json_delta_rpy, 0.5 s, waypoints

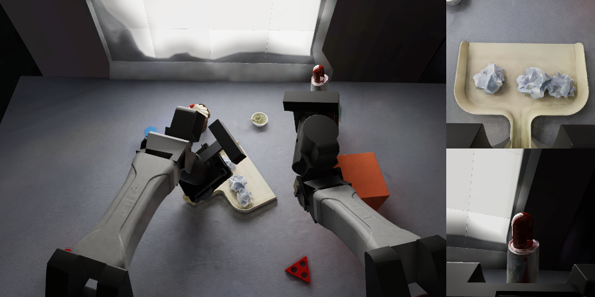R 658 -209 151, 97 -26 1, -25 -94 23, 31. L 517 44 21, 22 -43 -88, -88 -47 0, 22. Camera 154 7 771, 54 -1 -84, -3 -100 0

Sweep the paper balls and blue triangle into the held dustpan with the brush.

{"right": {"position": {"x": -2.5, "y": -6.3, "z": -12.7}, "rotation": {"roll": -1.0, "pitch": 0.8, "yaw": -0.5}, "grip": 0.00}, "left": {"position": {"x": 6.1, "y": -11.9, "z": -5.1}, "rotation": {"roll": -2.1, "pitch": -1.7, "yaw": -1.3}, "grip": 0.00}}
